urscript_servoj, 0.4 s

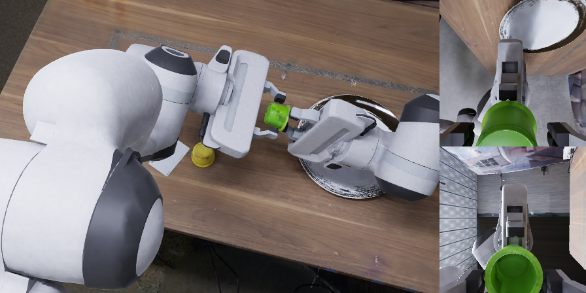R joints -61 78 74 -129 54 139 -10, 491 35 242, 0 97 25, 0 25 -97, 49. L joints -1 13 1 -131 -82 102 8, 494 62 247, 0 -97 -25, 100 0 -1, 61. Camera 76 66 1042, 38 9 -92, 24 -97 0
servoj([-1.0655, 1.3646, 1.2965, -2.2538, 0.9405, 2.4215, -0.1820]) # right
rq_move(95) # right
servoj([-0.0248, 0.2288, 0.0122, -2.2917, -1.4261, 1.7785, 0.1397]) # left
rq_move(56) # left

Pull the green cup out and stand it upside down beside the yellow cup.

servoj([-1.0623, 1.3679, 1.2933, -2.2489, 0.9433, 2.4177, -0.1852]) # right
rq_move(99) # right
servoj([-0.0246, 0.2213, 0.0135, -2.2974, -1.4270, 1.7810, 0.1410]) # left
rq_move(96) # left
